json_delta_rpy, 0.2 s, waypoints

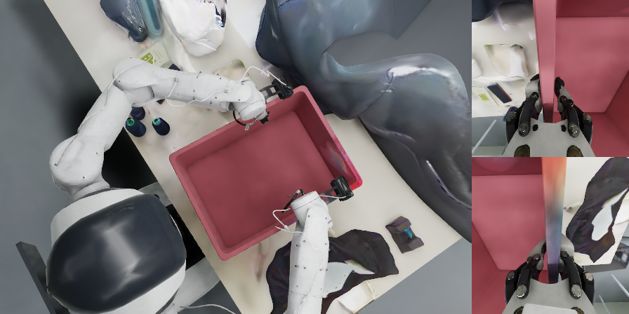R 514 -158 263, 27 -2 -96, -4 -100 1, 11. L 528 193 259, 27 -3 -96, -3 -100 2, 11. Camera 289 -59 1477, 7 14 -99, 86 -51 -1

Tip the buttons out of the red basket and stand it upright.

{"right": {"position": {"x": -1.3, "y": 23.0, "z": -16.2}, "rotation": {"roll": 0.0, "pitch": 1.4, "yaw": 0.5}, "grip": 0.00}, "left": {"position": {"x": -6.3, "y": 28.3, "z": -14.0}, "rotation": {"roll": 1.0, "pitch": 1.3, "yaw": 0.4}, "grip": 0.00}}
